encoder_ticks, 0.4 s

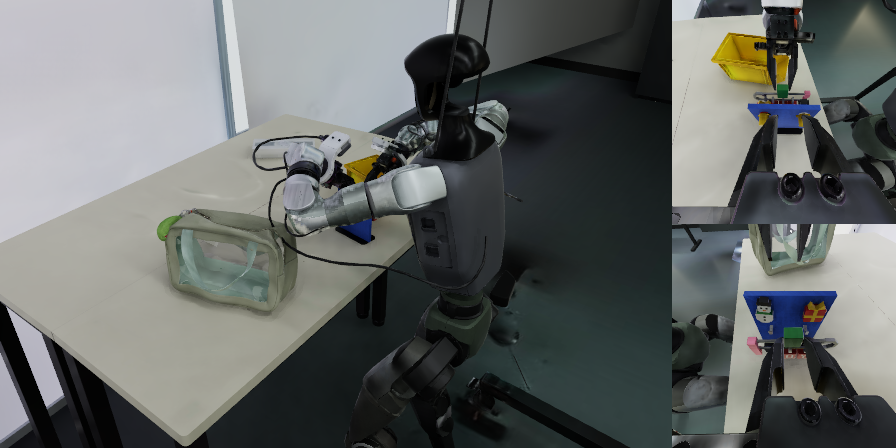R joints -43 -81 56 -5 57 -8 51, 251 -106 101, 13 86 -49, 99 -14 0, 20. L joints -71 49 -46 -9 -43 42 -59, 254 -20 152, -13 -77 -62, -99 15 2, 24. Camera -434 949 760, 51 -69 -52, -80 -60 0
1559,1127,2683,1996,2696,1963,2626,20,1242,2603,1519,1945,1557,2521,1382,24

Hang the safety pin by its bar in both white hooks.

1567,1141,2690,2008,2680,1951,2622,8,1217,2591,1504,1967,1573,2528,1371,24
